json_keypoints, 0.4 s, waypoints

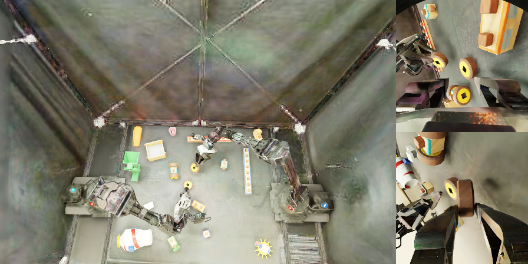R 167 4 59, -63 49 -61, 35 -52 -78, 19. L 25 63 56, 83 -17 -53, -48 28 -83, 44. Camera -219 11 1244, 44 0 -90, 3 -100 2
{"right": {"points": [241.8, -54.9, 132.3, 160.0, 14.1, 74.6, 173.6, -6.5, 44.1]}, "left": {"points": [-74.7, 83.3, 120.4, 9.2, 72.1, 29.5, 40.2, 54.4, 83.0]}}

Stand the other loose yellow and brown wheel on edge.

{"right": {"points": [258.6, -54.3, 119.8, 179.4, 16.1, 62.7, 185.1, 6.3, 46.2]}, "left": {"points": [-74.5, 83.3, 120.2, 9.3, 72.3, 29.2, 40.5, 54.4, 83.0]}}
